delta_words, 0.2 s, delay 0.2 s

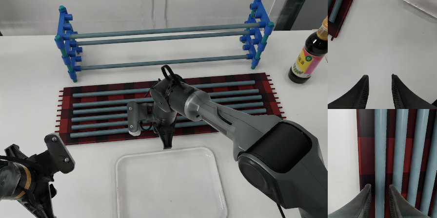R 1 690 388, -7 98 19, -11 -20 97, 22. L -234 584 184, 1 97 25, 57 20 -80, 30. Camera 717, 1 84 54, 100 -1 0

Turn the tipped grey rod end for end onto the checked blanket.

R right 14 up 42 near 2 cw 1 open 2 L right 0 close 2
